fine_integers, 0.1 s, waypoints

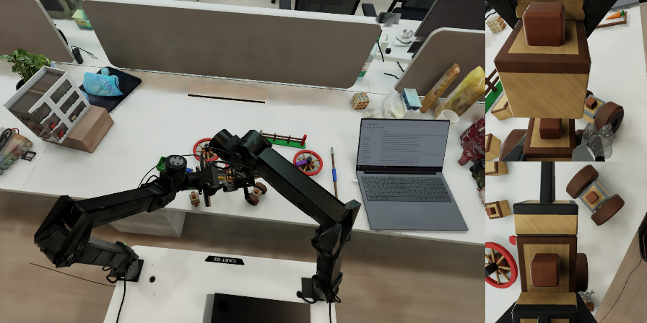R 276 -23 200, 33 0 -94, -92 -23 -32, 31. L 287 27 137, 33 -89 -31, -92 -24 -31, 31. Camera -101 -41 888, 52 3 -85, 9 -100 2
27603,-2289,19986,-22839,18055,-3883,3125,28678,2672,13708,15744,-15389,14526,3069

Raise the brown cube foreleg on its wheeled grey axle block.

27608,-2306,19977,-22744,18151,-3793,0,28470,2421,14340,15547,-15299,14697,0
